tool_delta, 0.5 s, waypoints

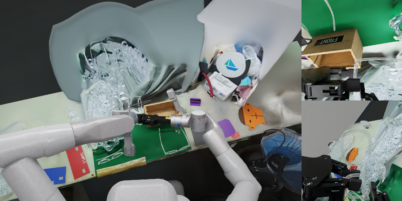R -43 934 359, -98 18 11, 21 73 65, 46. L -54 915 369, 22 87 44, -98 19 11, 18. Camera 1133, -1 90 44, 100 1 0

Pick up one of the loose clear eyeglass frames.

R500500500500500500455 L498498461501499499501
